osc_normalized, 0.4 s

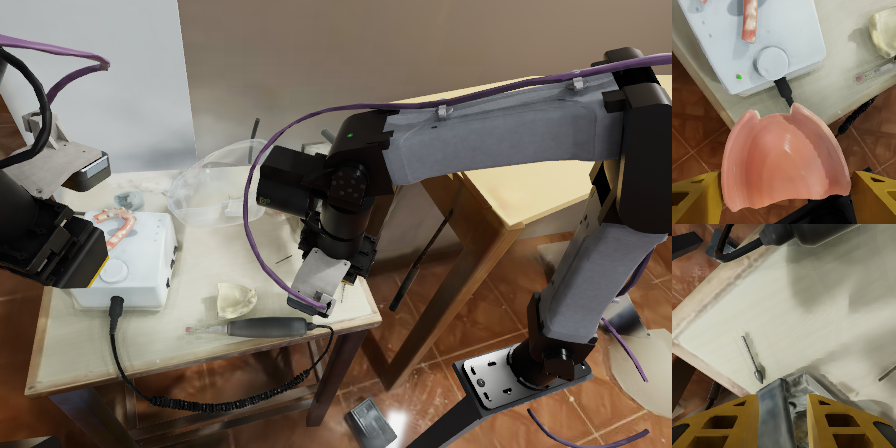R 195 -53 61, 11 -8 -99, 64 77 0, 21. L 191 262 189, 20 -14 -97, -57 -82 0, 60. Camera -105 123 549, 59 -32 -74, -31 -94 16

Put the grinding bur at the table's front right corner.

[0.010, -0.081, -0.046, -0.058, -0.086, 0.153, 0.58, 0.000, 0.000, 0.000, 0.000, 0.000, 0.000, -0.21]
